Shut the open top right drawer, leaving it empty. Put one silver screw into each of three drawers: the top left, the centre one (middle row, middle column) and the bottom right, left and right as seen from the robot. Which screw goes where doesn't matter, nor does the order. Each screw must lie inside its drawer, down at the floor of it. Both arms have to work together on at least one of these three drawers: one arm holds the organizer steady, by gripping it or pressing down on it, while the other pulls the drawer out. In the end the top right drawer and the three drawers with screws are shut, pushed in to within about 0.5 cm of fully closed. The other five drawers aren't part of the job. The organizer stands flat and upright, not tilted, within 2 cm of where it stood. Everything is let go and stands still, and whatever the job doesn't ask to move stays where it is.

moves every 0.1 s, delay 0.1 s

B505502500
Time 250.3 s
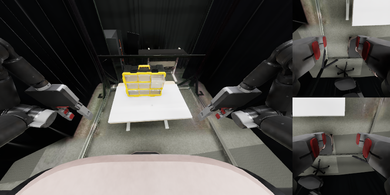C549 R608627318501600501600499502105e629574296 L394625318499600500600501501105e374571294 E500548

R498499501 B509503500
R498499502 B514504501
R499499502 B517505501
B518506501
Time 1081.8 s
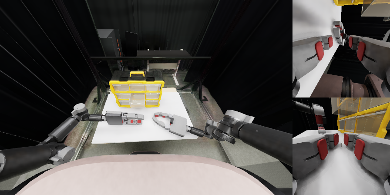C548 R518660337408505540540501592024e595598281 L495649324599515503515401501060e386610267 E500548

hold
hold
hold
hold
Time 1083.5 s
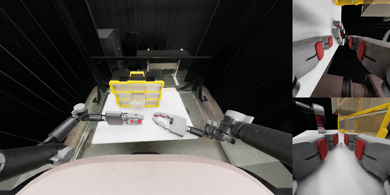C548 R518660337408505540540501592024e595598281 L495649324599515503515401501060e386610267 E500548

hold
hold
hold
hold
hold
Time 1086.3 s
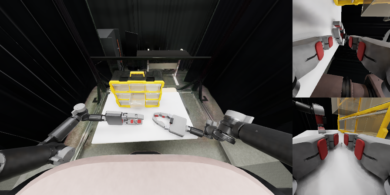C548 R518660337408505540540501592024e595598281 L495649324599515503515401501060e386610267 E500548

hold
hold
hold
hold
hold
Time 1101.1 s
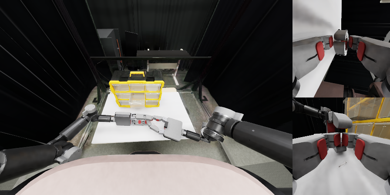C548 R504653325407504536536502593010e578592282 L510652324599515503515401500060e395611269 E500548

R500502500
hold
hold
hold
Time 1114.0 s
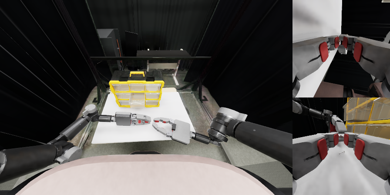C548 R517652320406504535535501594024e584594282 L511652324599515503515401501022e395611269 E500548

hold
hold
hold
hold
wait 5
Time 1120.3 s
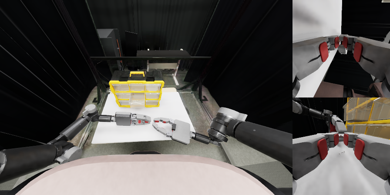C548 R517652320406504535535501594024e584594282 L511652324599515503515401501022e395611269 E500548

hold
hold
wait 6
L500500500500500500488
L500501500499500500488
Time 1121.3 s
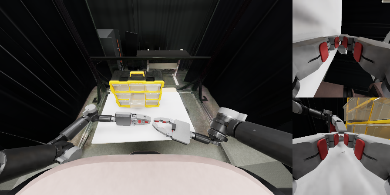C548 R517652320406504535535501594023e584594282 L511652324599515503515401501017e395611269 E500548

hold
hold
hold
hold
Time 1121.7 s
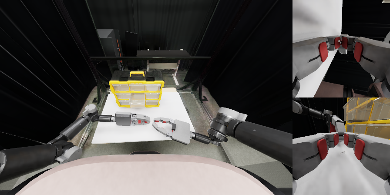C548 R517652320406504535535501594024e584594282 L510652324599515503515401502010e395611269 E500548

hold
hold
hold
hold
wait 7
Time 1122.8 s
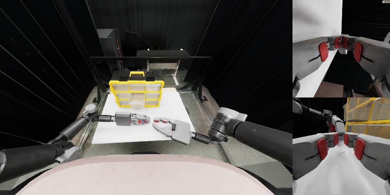C548 R517652320406504535535501594024e584594282 L510652324599515503515401502010e395611269 E500548

hold
hold
hold
hold
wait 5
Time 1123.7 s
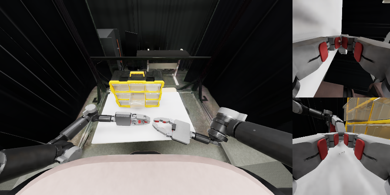C548 R517652320406504535535501594024e584594282 L510652324599515503515401502010e395611269 E500548

hold
hold
hold
hold
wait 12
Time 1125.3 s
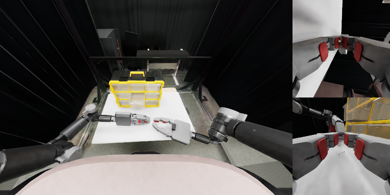C548 R517652320406504535535501594023e584594282 L510652324599515503515401502010e395611269 E500548

hold
hold
hold
hold
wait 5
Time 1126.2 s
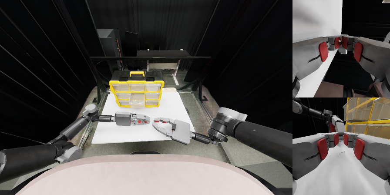C548 R517652320406504535535501594024e584594282 L510652324599515503515401502010e395611269 E500548

hold
hold
hold
hold
hold
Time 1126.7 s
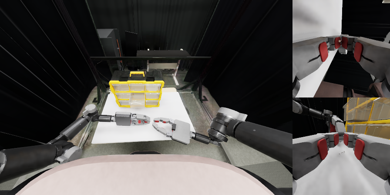C548 R517652320406504535535501594024e584594282 L510652324599515503515401502010e395611269 E500548

hold
hold
hold
hold
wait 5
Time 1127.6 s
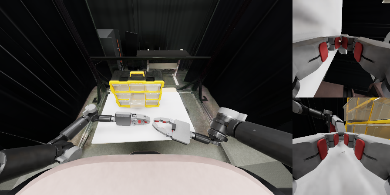C548 R517652320406504535535501594024e584594282 L510652324599515503515401502010e395611269 E500548

hold
hold
hold
hold
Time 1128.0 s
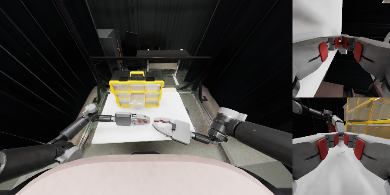C548 R517652320406504535535501594024e584594282 L510652324599515503515401502010e395611269 E500548

hold
hold
hold
hold
hold
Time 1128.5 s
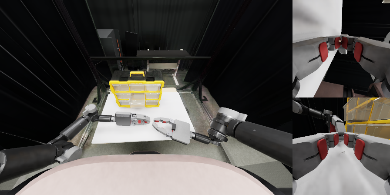C548 R517652320406504535535501594023e584594282 L510652324599515503515401502010e395611269 E500548

hold
hold
hold
hold
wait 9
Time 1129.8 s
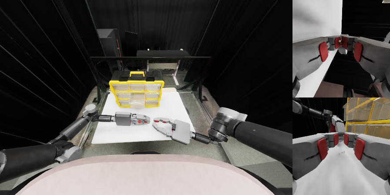C548 R517652320406504535535501594024e584594282 L510652324599515503515401502010e395611269 E500548

hold
hold
hold
hold
hold
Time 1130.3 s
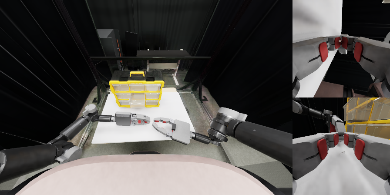C548 R517652320406504535535501594024e584594282 L510652324599515503515401502010e395611269 E500548

hold
hold
hold
hold
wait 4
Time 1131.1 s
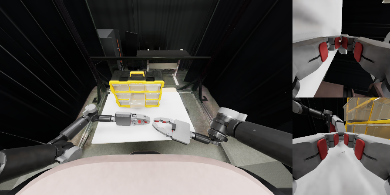C548 R517652320406504535535501594024e584594282 L510652324599515503515401502010e395611269 E500548

hold
hold
hold
hold
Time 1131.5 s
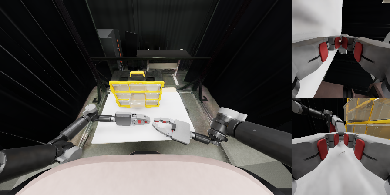C548 R517652320406504535535501594024e584594282 L510652324599515503515401502010e395611269 E500548

hold
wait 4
L501499500
L500499500
L500498500
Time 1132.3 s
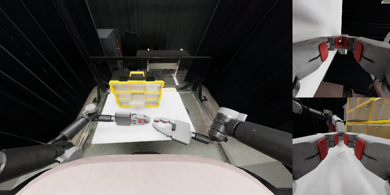C548 R517652320406504535535501594023e584594282 L511652324599515503515401502010e395611269 E500548

L500497499
L499495499
L498494499500499501500
L498492499
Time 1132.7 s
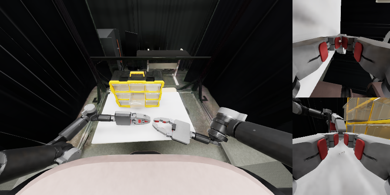C548 R517652320406504535535501594024e584594282 L511649324599515503515401502010e394612268 E500548

L498492498
L498490499500499501500
L498489500
L498489498
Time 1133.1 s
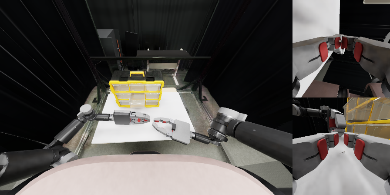C548 R516652320406504535535501594023e584594282 L510645324599516504516401503010e391614264 E500548

L498488499500499501500
L497488500
L497488499501499502500
L498493500
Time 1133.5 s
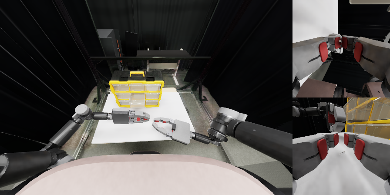C548 R517652320406504535535501594024e584594282 L509639324598517506517401503010e388614262 E500548

L498493498
L498489499
L498492500
L498493500500499501500
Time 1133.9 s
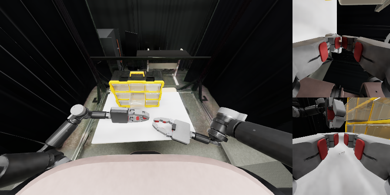C548 R517652320406504535535501594023e584594282 L508635324598518506518402502010e386614261 E500548

L498489500
L498491499
L497491500500499501500
L497489501
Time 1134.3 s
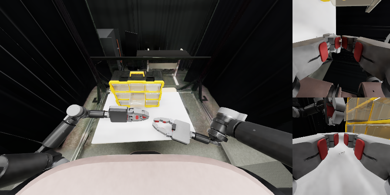C548 R517652320406504535535501594024e584594282 L507631324598519507519402503010e384614260 E500548

L498491500500499501500
L497491500
L497488500500499502500
L497490501
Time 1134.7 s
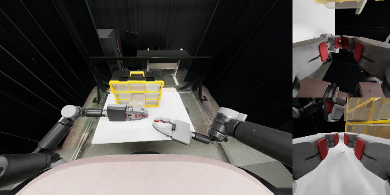C548 R517652320406504535535501594023e584594282 L506626324597521509521402504010e381613260 E500548

L497490501
L497488502500499501500
L497488502e500501500
L496489502500499501500e500500501
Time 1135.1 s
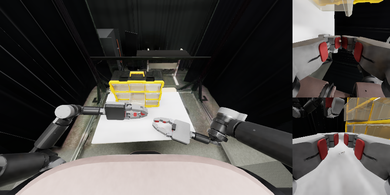C548 R517652320406504535535501594024e584594282 L504621324597523510522403504010e380612261 E500548

L496487503500498502500
L496488503
L496488503500499501500
L496488505500498502500
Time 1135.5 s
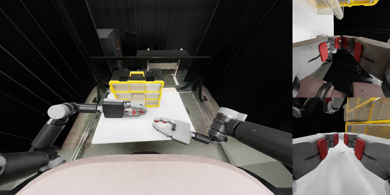C548 R517652320406504535535501594023e584594282 L503616326596524512524403505010e379611262 E500548

L496488505
L497493503
L497493504500498501500
L496491506500498502500
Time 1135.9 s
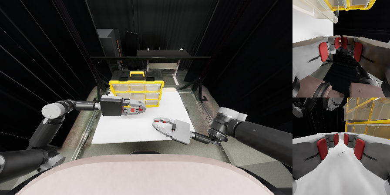C548 R517652320406504535535501594024e584594282 L501612327595526514526404506010e378610265 E500548

L495490507500498502500
L496492506
L496493508500499502500
L495494511500498503500
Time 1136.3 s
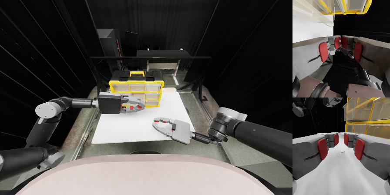C548 R517652320406504535535501594023e584594282 L500608330594529516528404507010e377608267 E500548

L495493512500498502500
L496494511500498502500
L496495509
L497497510501499501500
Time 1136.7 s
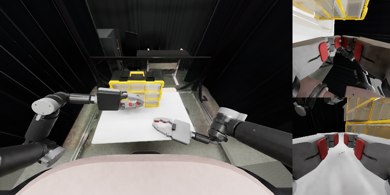C548 R517652320406504535535501594024e584594282 L498606335593532519531405508010e376604271 E500548

L496499513500498502500
L496499513
L497499512
L498500508
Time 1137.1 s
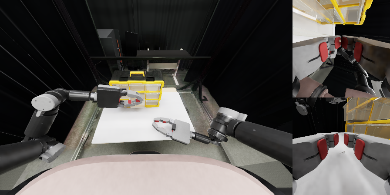C548 R517652320406504535535501594023e584594282 L496605340592534521533406509010e376602274 E500548

L499501507
L499501508
L498501508
L498501508
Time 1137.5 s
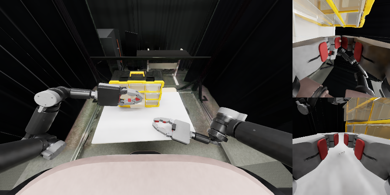C548 R517652320406504535535501594024e584594282 L495605343592534521533406509010e377600276 E500548

L498501507
L499501506
L499501505
L499502505
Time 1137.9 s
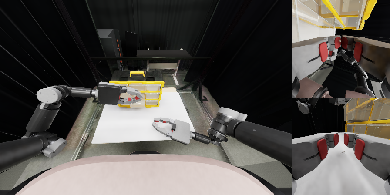C548 R517652320406504535535501594023e584594282 L494606346592534521533406509010e377599277 E500548

L499502505
L500501504
L500500503
L500501503
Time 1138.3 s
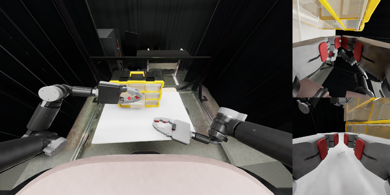C548 R517652320406504535535501594024e584594282 L494606348592534521533406509010e378599278 E500548

L500501503
L500501502
L499501502
L499501503
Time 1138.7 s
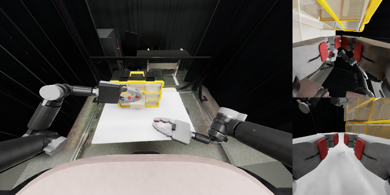C548 R517652320406504535535501594023e584594282 L494606349592534521533406509010e378598278 E500548

L500501503
L500501502
L500501502
L500501502
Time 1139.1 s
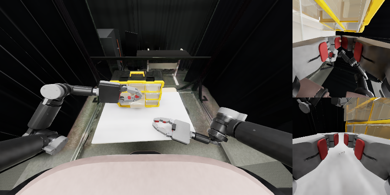C548 R517652320406504535535501594024e584594282 L494607350592534521533406509010e378598279 E500548

L500501502
L500501502
L500501502
L499501502
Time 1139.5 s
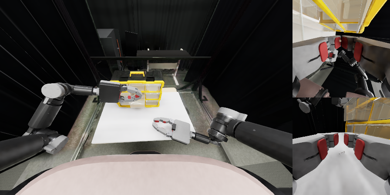C548 R517652320406504535535501594023e584594282 L494607351592534521533406509010e378597279 E500548

hold
hold
hold
hold
hold
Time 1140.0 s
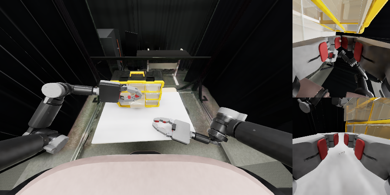C548 R517652320406504535535501594024e584594282 L494607351592534521533406509010e378597279 E500548

hold
hold
hold
hold
hold
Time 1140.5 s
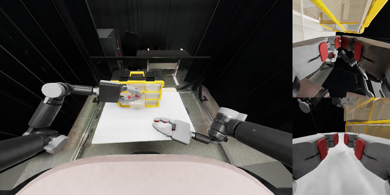C548 R517652320406504535535501594024e584594282 L494607351592534521533406509010e378597279 E500548

hold
hold
hold
hold
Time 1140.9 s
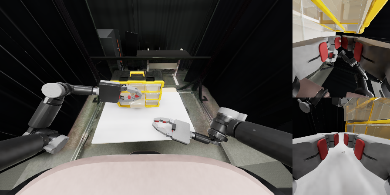C548 R517652320406504535535501594024e584594282 L494607351592534521533406509010e378597279 E500548

hold
hold
hold
hold
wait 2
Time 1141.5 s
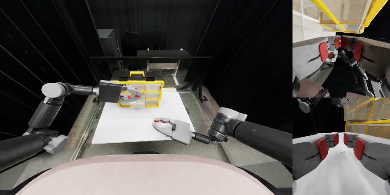C548 R517652320406504535535501594024e584594282 L494607351592534521533406509010e378597279 E500548

hold
hold
hold
hold
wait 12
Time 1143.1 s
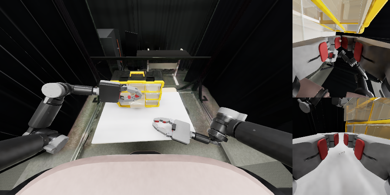C548 R517652320406504535535501594024e584594282 L494607351592534521533406509010e378597279 E500548

hold
hold
hold
hold
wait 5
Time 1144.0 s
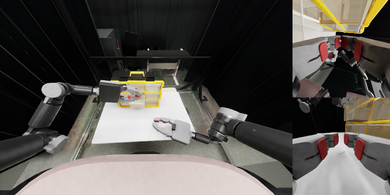C548 R517652320406504535535501594024e584594282 L494607351592534521533406509010e378597279 E500548

hold
hold
hold
hold
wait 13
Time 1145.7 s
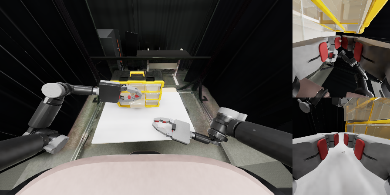C548 R517652320406504535535501594023e584594282 L494607351592534521533406509010e378597279 E500548

hold
hold
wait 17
L501501500500500501500
L500502500500500502500
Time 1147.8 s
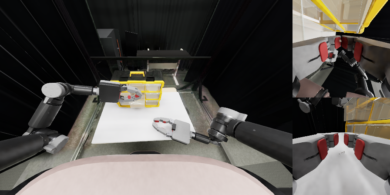C548 R517652320406504535535501594023e584594282 L494607351592534521533406509010e378597280 E500548

L500504500499500505500
L500506500498500507500
L500508500500501510500
L500509500501502513500
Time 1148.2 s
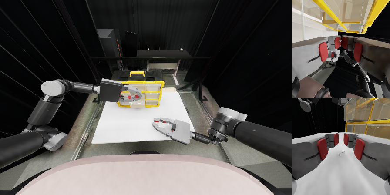C548 R517652320406504535535501594024e584594282 L494609351589542520541409510010e379593283 E500548

L500509501502501514500
L500509501502501515500
L500509500502501515500
L501508500503501515500
